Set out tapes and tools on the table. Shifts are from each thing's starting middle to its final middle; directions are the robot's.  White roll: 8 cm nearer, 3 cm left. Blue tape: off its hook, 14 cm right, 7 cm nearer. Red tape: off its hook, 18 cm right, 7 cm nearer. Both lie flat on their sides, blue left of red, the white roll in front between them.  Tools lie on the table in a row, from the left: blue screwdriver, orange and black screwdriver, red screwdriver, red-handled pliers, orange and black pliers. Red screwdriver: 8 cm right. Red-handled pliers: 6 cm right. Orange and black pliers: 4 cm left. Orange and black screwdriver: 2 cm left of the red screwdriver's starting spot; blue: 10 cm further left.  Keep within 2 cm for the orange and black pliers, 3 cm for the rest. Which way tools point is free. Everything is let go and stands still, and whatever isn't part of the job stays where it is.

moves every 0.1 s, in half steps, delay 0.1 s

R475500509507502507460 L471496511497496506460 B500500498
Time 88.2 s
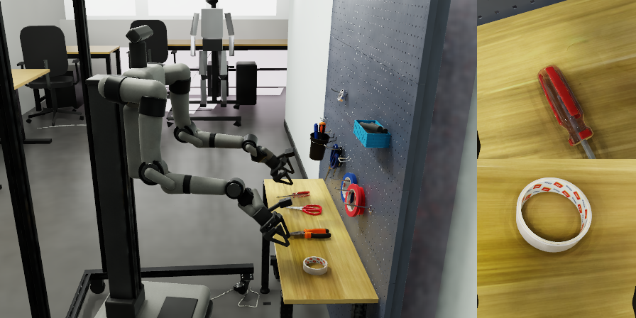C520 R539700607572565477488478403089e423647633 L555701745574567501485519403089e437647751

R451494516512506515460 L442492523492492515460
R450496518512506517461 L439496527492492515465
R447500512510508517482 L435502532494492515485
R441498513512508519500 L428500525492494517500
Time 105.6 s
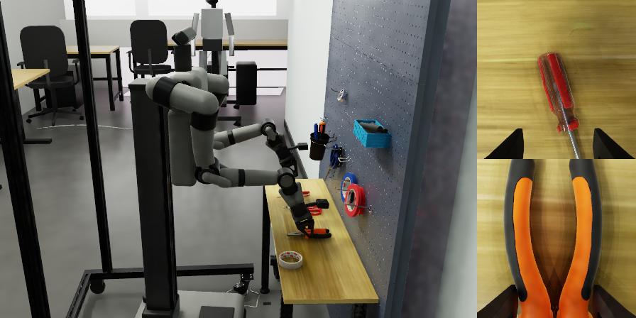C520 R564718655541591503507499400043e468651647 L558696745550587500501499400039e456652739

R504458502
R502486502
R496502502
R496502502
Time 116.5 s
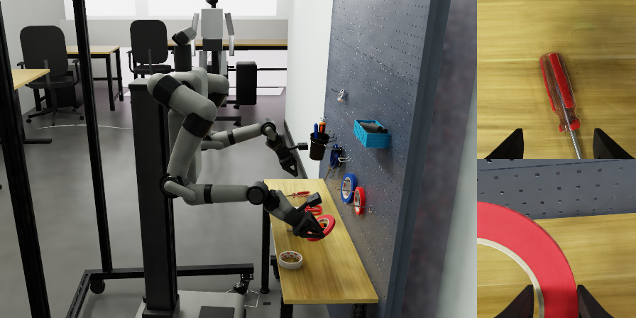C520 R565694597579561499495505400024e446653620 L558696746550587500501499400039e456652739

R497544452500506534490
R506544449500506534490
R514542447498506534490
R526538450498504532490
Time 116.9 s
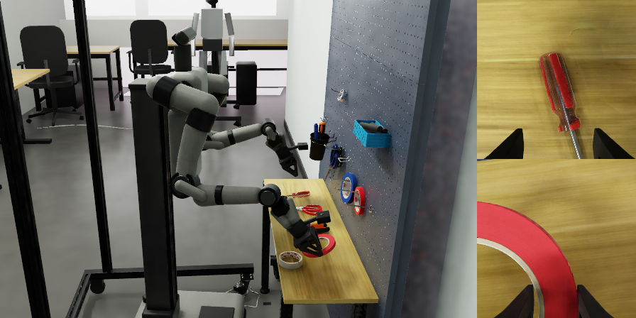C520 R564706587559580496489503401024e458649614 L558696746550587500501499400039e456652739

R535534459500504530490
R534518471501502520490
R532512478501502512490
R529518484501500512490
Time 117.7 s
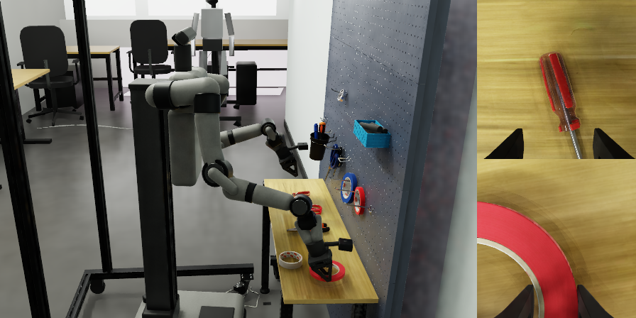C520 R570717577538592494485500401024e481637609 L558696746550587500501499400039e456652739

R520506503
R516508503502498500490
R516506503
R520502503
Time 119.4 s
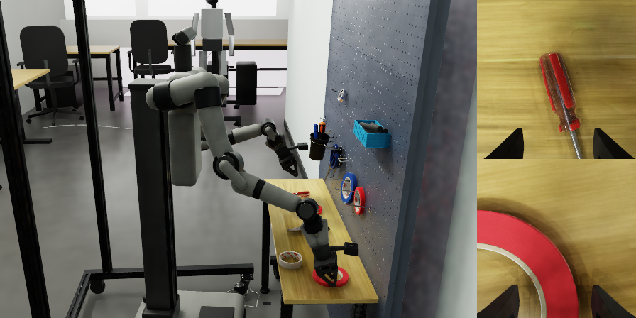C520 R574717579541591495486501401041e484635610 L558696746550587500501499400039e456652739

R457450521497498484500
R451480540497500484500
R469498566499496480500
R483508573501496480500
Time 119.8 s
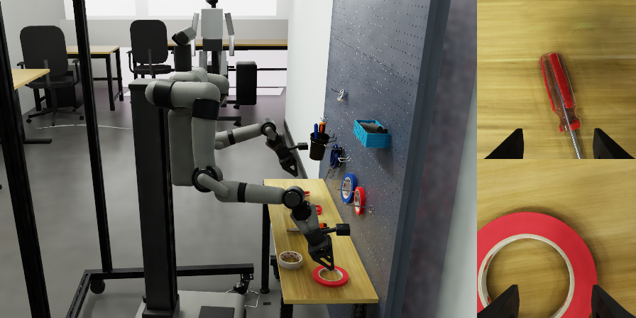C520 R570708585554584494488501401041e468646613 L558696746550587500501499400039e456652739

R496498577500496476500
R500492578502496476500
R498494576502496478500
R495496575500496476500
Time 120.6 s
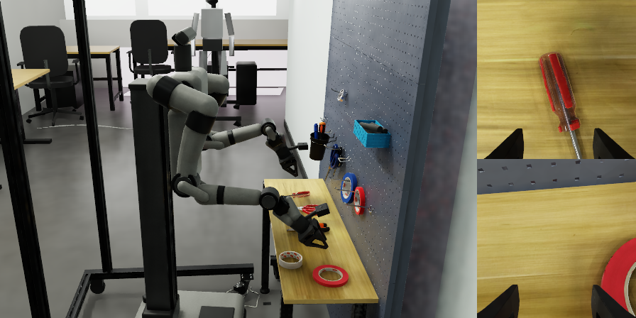C520 R571704615581559501498505400041e451655626 L558696746550587500501499400039e456652739

R496482562500498478500
R496478560500498476500
R498470560500496472500
R496474552500496478500
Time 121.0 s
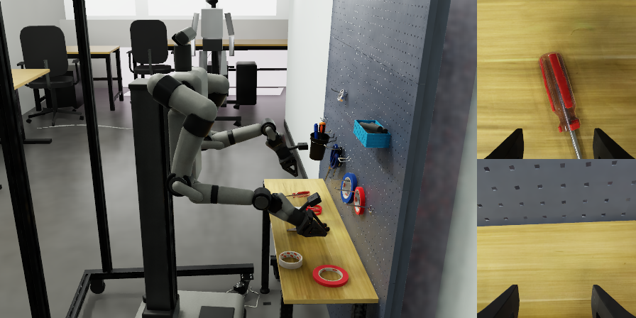C520 R572697630591541505503505400041e445656631 L558696746550587500501499400039e456652739

R496468556500498476500
R499454568500496466500
R498452582501494464500
R493462575500496468500
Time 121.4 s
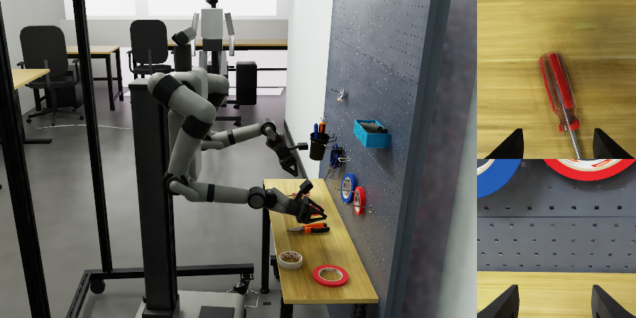C520 R573686644598517509509503400041e443656635 L558696746550587500501499400039e456652739

R495460575502496466500
R497454574502496466500
R499476542501498482500e509500511 Le502500498
R501472544501498480500
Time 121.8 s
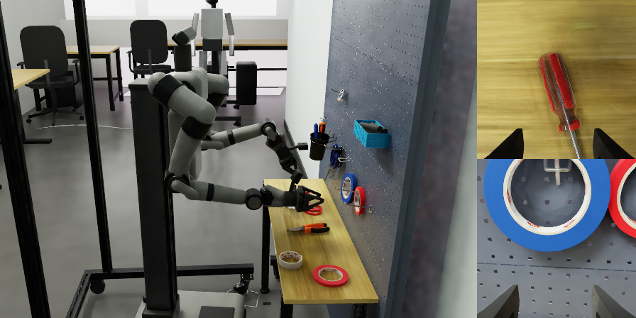C520 R572680657599499513513502401041e444656638 L558696746550587500501500400039e456652739

R502478524501500484500e518498497 Le502500500
R503470546501498480500
R504474528501500484500
R501494514
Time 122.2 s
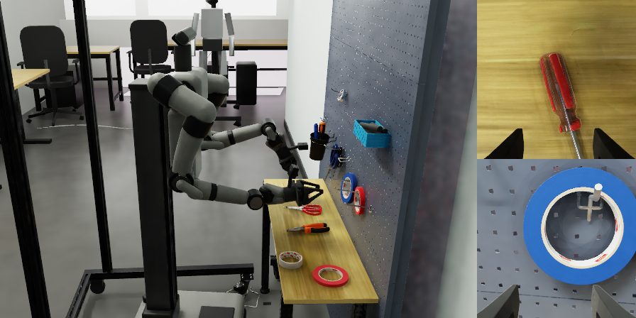C520 R573675664598486515515499401041e446656639 L558696746550587500501500400039e456652739

hold
hold
hold
R523500506
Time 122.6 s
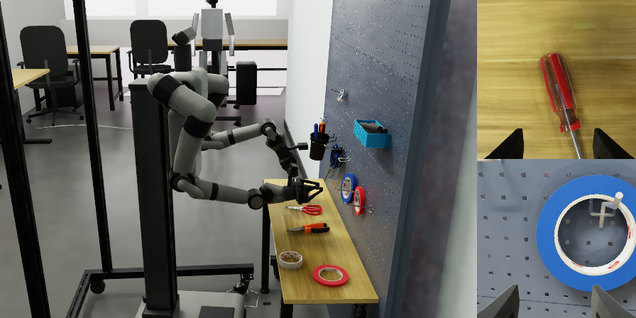C520 R573674664598485515515499401041e448656640 L558696746550587500501500400039e456652739

R523500506e525498506 Le502500498
R539490511500504498500
R527492506e532496498 Le502500500
R539492513
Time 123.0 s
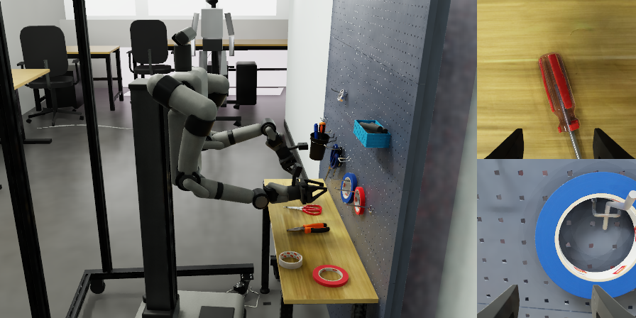C520 R579675666598486512512500401041e454655642 L558696746550587500501499400039e456652739

R549494514500504500500
R557496514
R557480508
R548482501
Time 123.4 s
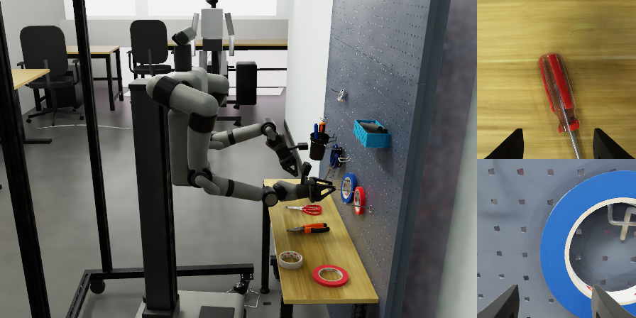C520 R588674669598486511511500401041e464652644 L558696746550587500501499400039e456652739

R536490505
R527496506e520490533
R522494504e515492535
R517494507
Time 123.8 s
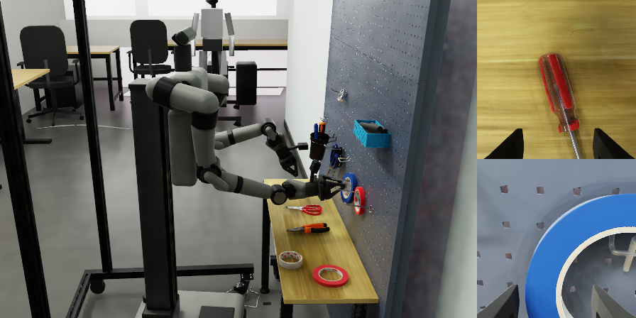C520 R596672668598485509509500400041e471650648 L558696746550587500501499400039e456652739

R511504511
R508502505
R506494500500498498460
R502496502500498498460e499498512
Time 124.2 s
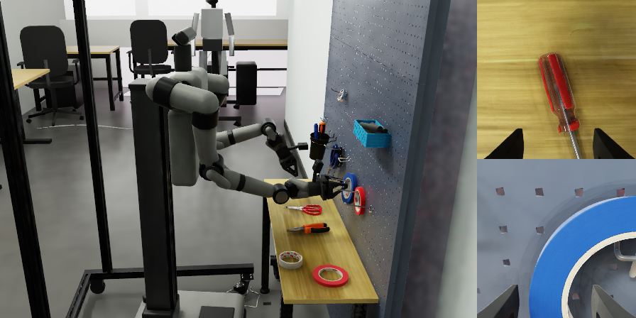C520 R597672669598485510510500401026e472649650 L558696746550587500501499400039e456652739

R500502502500498500473e497500512
R498500504500498500477
R496504504500498500477
R498502502500500500477
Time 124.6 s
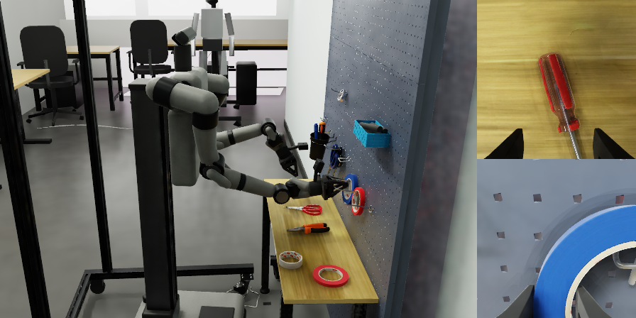C520 R597672669598485510511500401023e472649651 L558696746550587500501499400039e456652739

R500492500
R500486498
R500486500
R500494500
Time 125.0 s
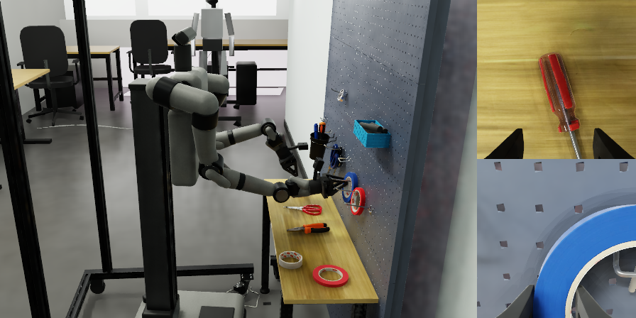C520 R597669669598484510510500401023e472649651 L558696746550587500501499400039e456652739

R500506500
R500506500
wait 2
Re501500490 Le502500498
Re505500482 Le502500498
Re506500475 Le502500500
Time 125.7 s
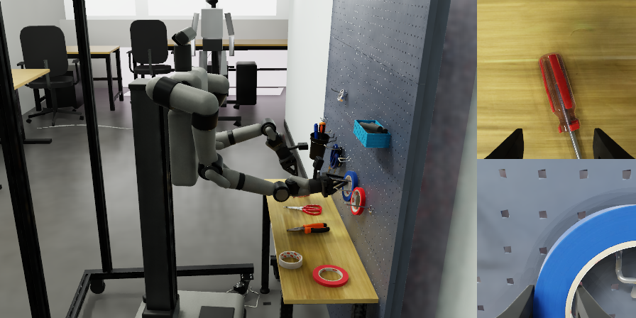C520 R597670670598485511511500401023e471650650 L558696746550587500501500400039e456652738

R504496496e508498475 Le502500500
R474488498498500504490
R472492498e462516471 Le502500500
R450490496500502506490
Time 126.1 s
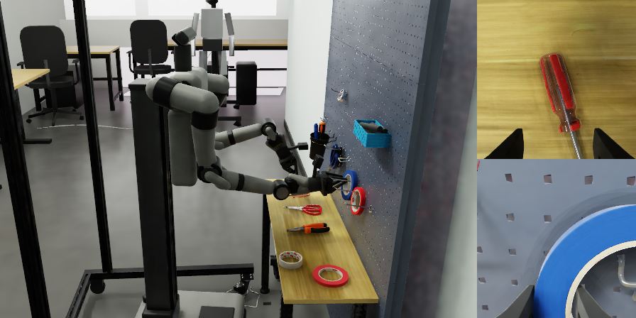C520 R593667670598487512512499401023e467651646 L558696746550587500501499400039e457652738

R464506497501500508490e460514477 Le502500500
R476498498
R490508503e495502490 Le502500500
R466494500500500506490e463508485
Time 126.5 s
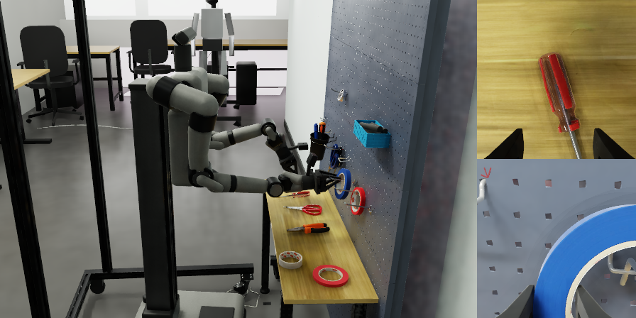C520 R589667669599490512512499401023e459654643 L558696746550587500501499400039e457652738

R438484501501500510490
R448490500500500506490
R444506498499500512490e441508488
R462506503501500510490e465504483 Le502500500
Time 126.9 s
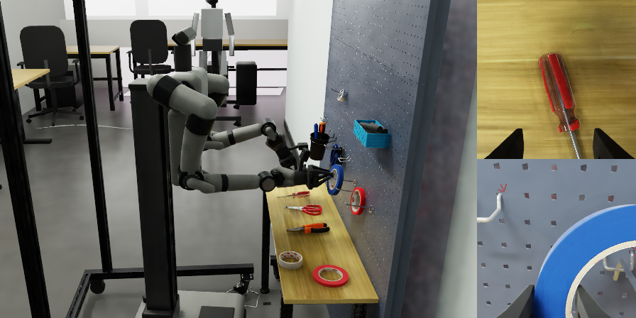C520 R581665668599495511511499401023e452655641 L558696746550587500501499400039e457652738

R448492506501498508490
R462500505499498508490
R465514489499500518490
R464546479496498534490
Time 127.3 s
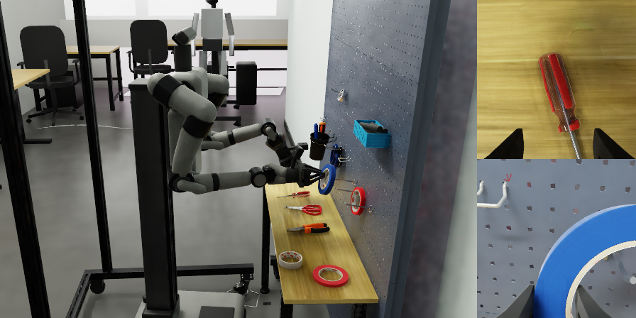C520 R574665667599503511512498401023e445655638 L558696746550587500501499400039e457652738

R466548472497496538490
R472556476497496538490e475500508
R474564474495496538490e483500515
R472574472497498542490
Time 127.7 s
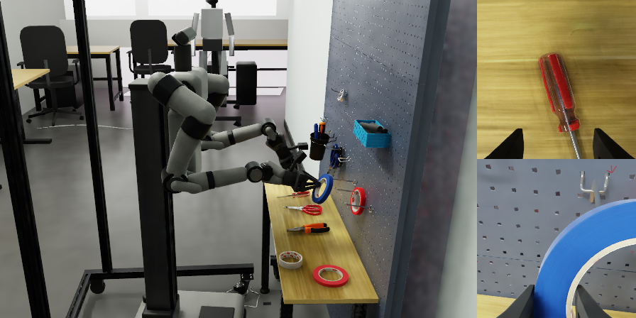C520 R570674660595530512513498401022e441656637 L558696746550587500501499400039e457652738

R476562476497496540490
R482544477497496536490
R488542477496494534490
R492542475496494532490
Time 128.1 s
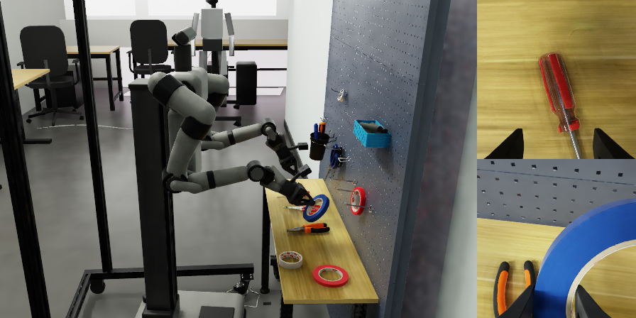C520 R564689652580559511515499401022e444656636 L558696746550587500501499400039e456652738

R496546474494494534490
R498550476495494536490
R506552475495494536490
R516550473495494536490
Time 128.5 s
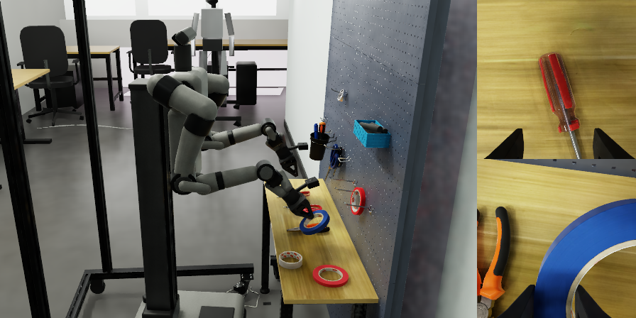C520 R563702644560579510517499401022e455654632 L558696746550587500501499400039e456652738

R530546476494494534490
R542540475494496531490
R537524483495496520490
R533518488497496514490
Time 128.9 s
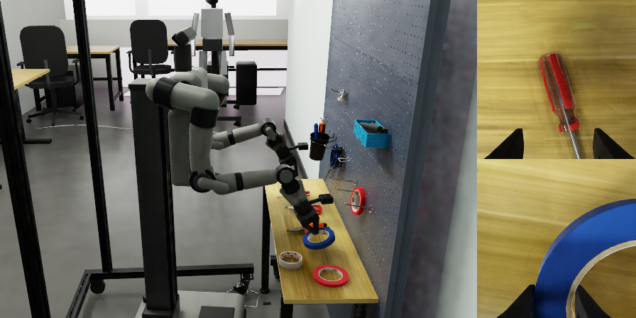C520 R568710639544589508518499402022e468651630 L558696746550587500501499400039e456652738

R527522490497496514490
R525524488497496512490
R525512492497496508490
R524508492496498506490
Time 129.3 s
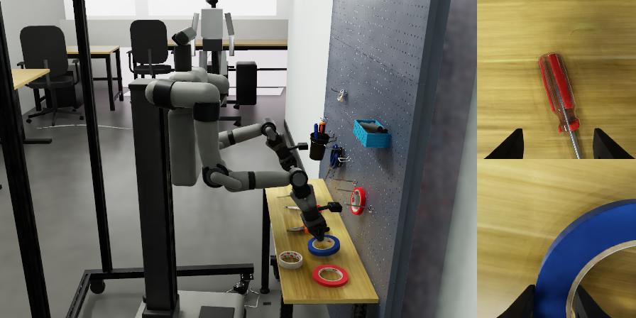C520 R572716637534594507519501402022e478646629 L558696746550587500501499400039e456652738

R518502495
R514502497
R510508497
R508512495
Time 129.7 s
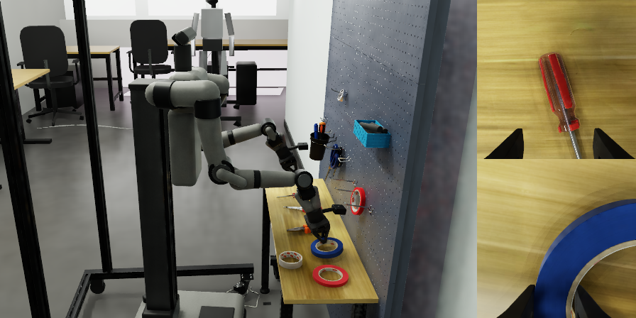C520 R573718637533594507519501402022e482644630 L558696746550587500501499400039e456652738

R512510497498498500490
R514506497
R508506497498496500520
R502506498498496500520
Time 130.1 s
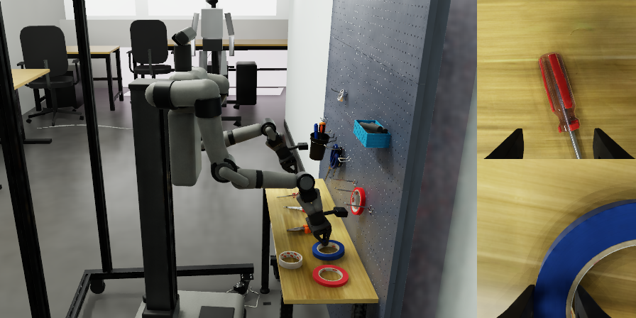C520 R575719637533594507519501402023e484643631 L558696746550587500501499400039e456652738

R500504496498498500518
R502500496
R502500496
R502500496
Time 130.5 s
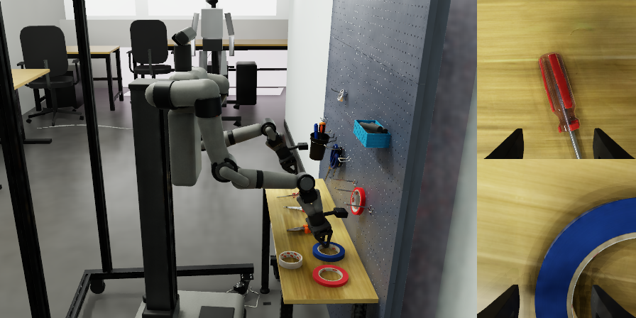C520 R575720637533594507519501402041e484642630 L558696746550587500501499400039e456652738

R504498496
R504498496
hold
hold
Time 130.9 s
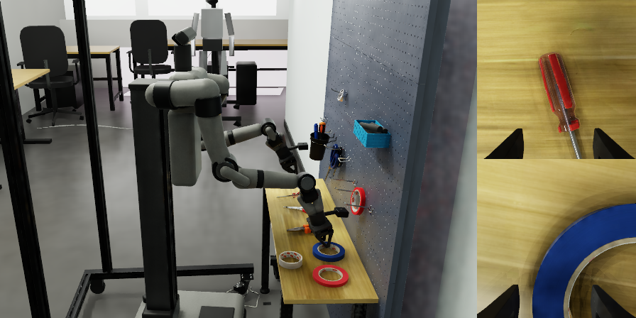C520 R575719636533594507520500402041e484643630 L558696746550587500501499400039e456652738

hold
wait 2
R488478495502500496500 L506504469500504500500
R475456492503500490500 L510508441500510500500
R465448486503500488500 L515512425500512500500
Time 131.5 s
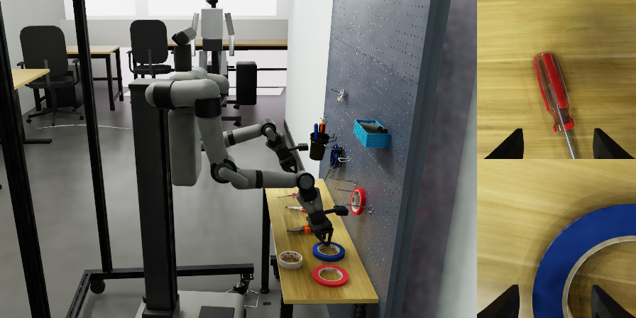C520 R575711636540591508520500402041e479645628 L558698737549587497496498400039e457652737

R461480491 L513504461502506500500
R460492477502500500500 L515502461502506500500
R463482464502500498500 L514508449502508500500
R463474455502500494500 L515512427500512500500
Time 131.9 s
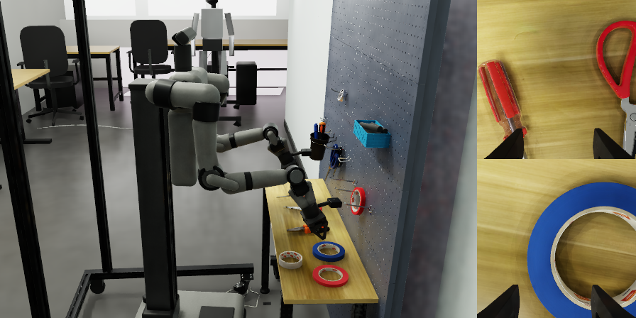C520 R570707632543590508521499402041e471648623 L560699728548587494491498400039e459653735

R472488466 L513506459502506498500
R468492468502500500500 L515504463504506498500
R465482462504500498500 L517506451504508498500
R467476456504500496500 L515508433500512500500
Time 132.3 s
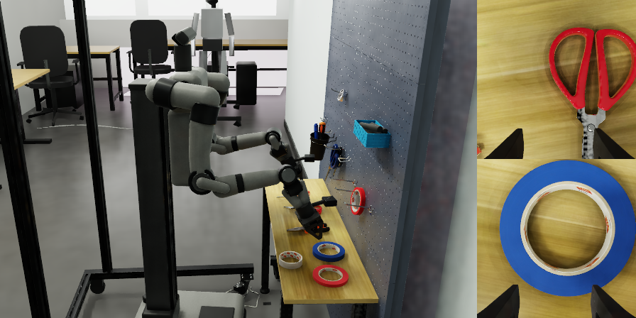C520 R565703624546588509521499402041e464649617 L562701716548587491484498401039e462653732

R470488466 L513504459502508498500
R470494478504500500500 L511500487
R474490478 L506500502
R478488475502500498500 L504500506
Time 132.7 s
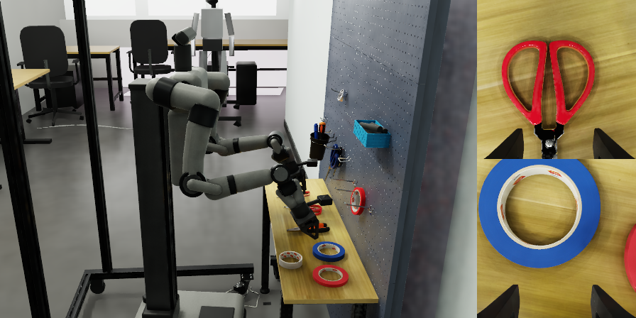C520 R561700617548587509520499402041e459649613 L563702710548587488480498402039e464653731

R483490485 L504500504e501502488
R483494491 L504500504e499504486
R485496491504500500500
R487496491
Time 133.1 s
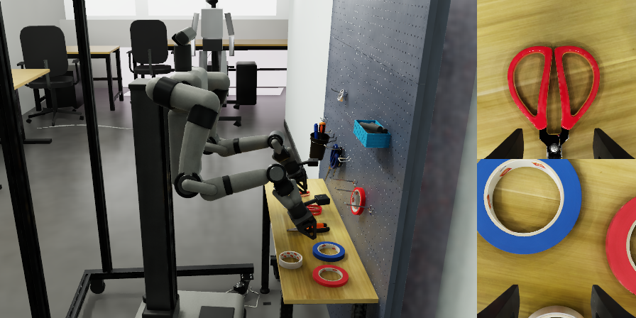C520 R559697613549586510520499402041e455649611 L564701711549587490480499402039e464653730

R487496493
R488494495502500498500
R488496495
R488502499e491496489
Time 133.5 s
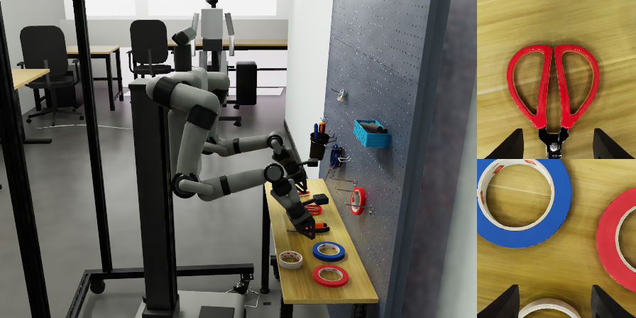C520 R557697611550586509520499402041e454649609 L564701711549587490480500402039e464653729

R494502502e495496488
R500498496
hold
hold
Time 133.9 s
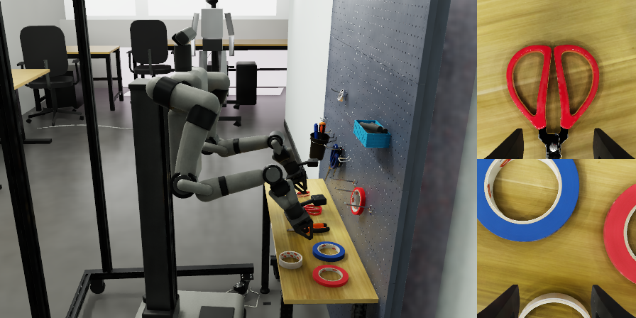C520 R556697612550586511520501402041e453649608 L564702711549587490480499402039e464653729

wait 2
L510522501
L520544501
L526556500
L532548498
L536544495
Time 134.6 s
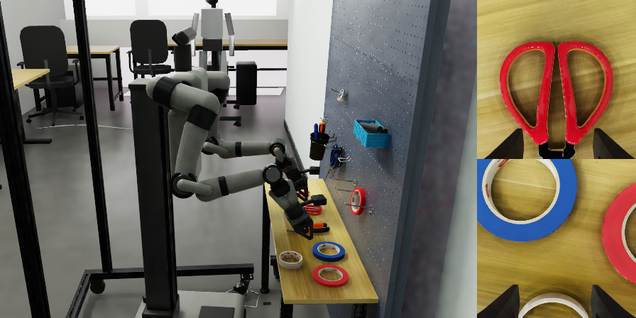C520 R556697612550586511520501402041e453649608 L567713711548587490481499402039e467652728

L533542492
L529536492
L528526492
L520512495
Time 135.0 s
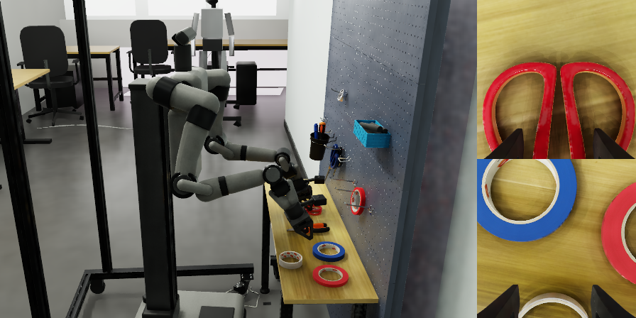C520 R556697612550586511520501402041e453649608 L572721710548587490480499402039e472651726

L512500499500498498461
L508496499500498498461
L506498502500500500473
L504498506500500500473
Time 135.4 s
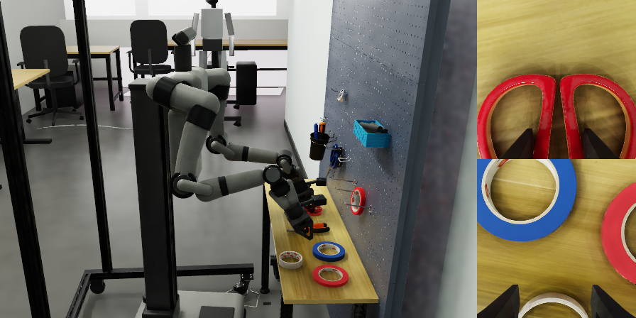C520 R556697612550586511520501402041e453649608 L573722709548587489480499402028e474651725

L504498506502498500473
L504472504
L502448502
L506456502
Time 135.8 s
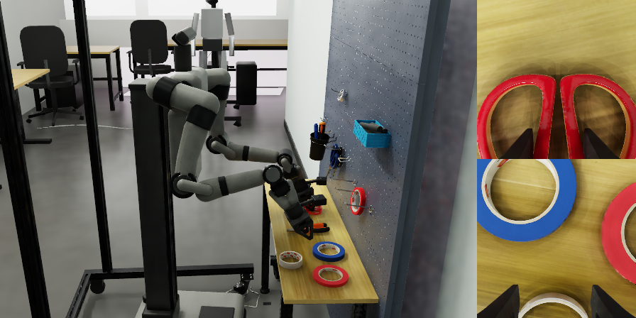C520 R556697612550586511520501402041e453649608 L574717709548587489481498402028e474651725

L500488502
L492506505
L494506504
L496504502
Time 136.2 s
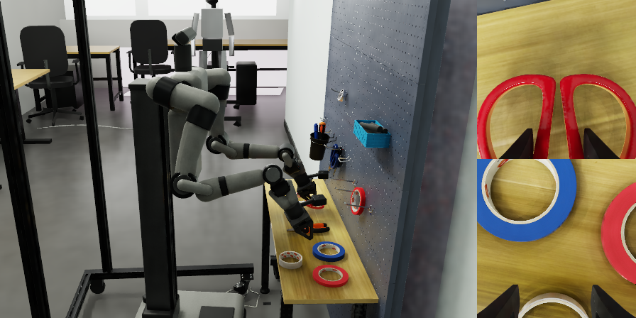C520 R556697612550586511520501402041e453649608 L575714709549586489481499402028e474651725

L496504502
L496502502
hold
hold
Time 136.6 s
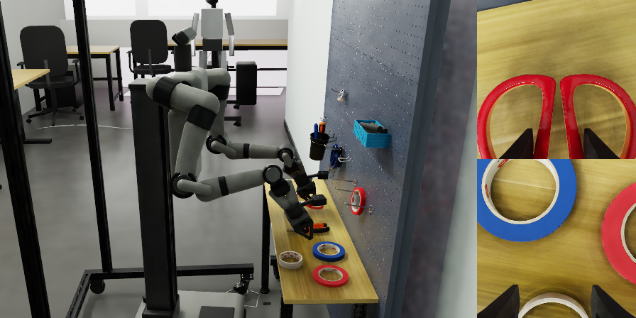C520 R556697612550586511520501402041e453649608 L575715709549587490481499402028e474651725

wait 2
L499500482
L498500466
L495498458
L497498454
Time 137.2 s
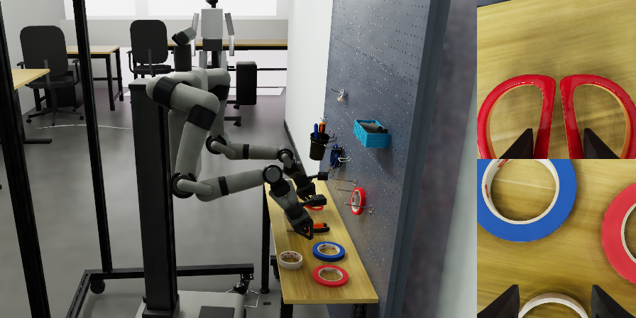C520 R556697612550586511520501402041e453649608 L574715705548587490481500402028e474651723

L497500458
L499502460
L500504476
L501508484
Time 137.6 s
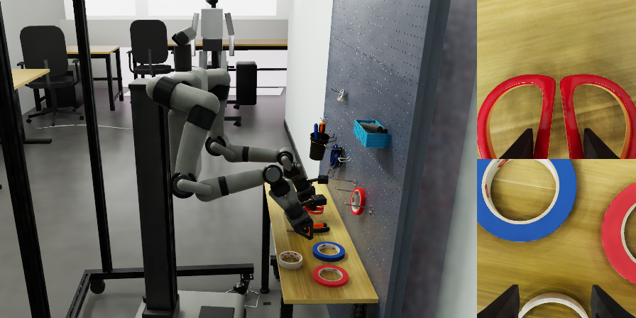C520 R556697612550586511520501402041e453649608 L572716698548587490481499402028e474651718

L503510486e496502476
L503512482e496502472
L503506482
L504506494
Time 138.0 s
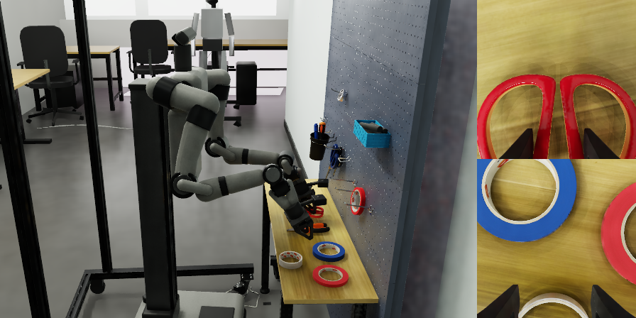C520 R556697612550586511520501402041e453649608 L572718695548587491481500402028e474651716

L504510498
L504514496
L504512496
L506506498
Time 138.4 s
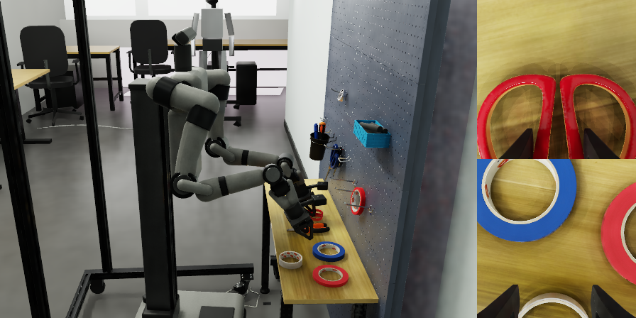C520 R556697612550586511520501402041e453649608 L572721695547588491481500402028e474651715

L506502500498500498514
L506500498496502498513
L506498498498502498512e497502488
L504498500e497502488
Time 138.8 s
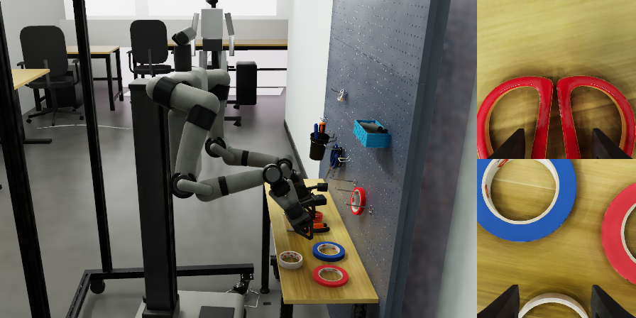C520 R556697612550586511520501402041e453649608 L572721695548587491480501402039e474651715

L504498498
L502498494
hold
hold
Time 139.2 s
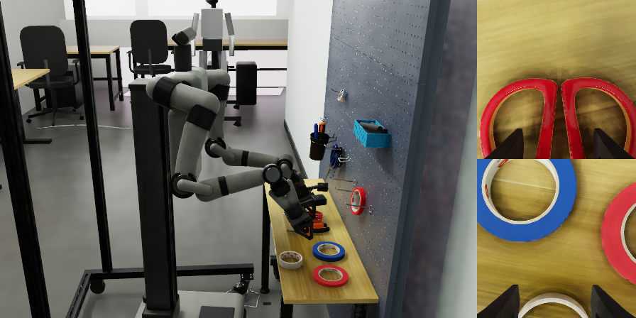C520 R556697612550586511520501402041e453649608 L572721695548587490480500402039e474651714

hold
hold
hold
hold
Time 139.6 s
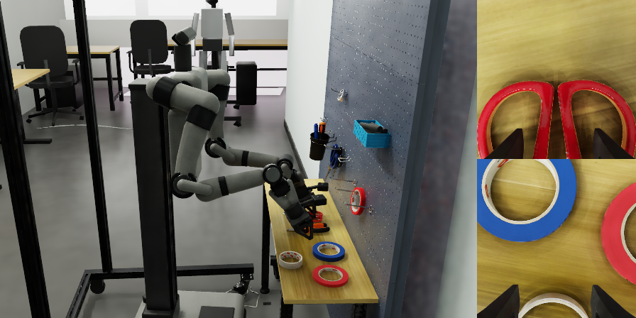C520 R556697612550586511520501402041e453649608 L572721695548587490480500402039e471652714

L485464517497496490500
L468426534497492482500
L458450557499488488511
L453494568502484496511
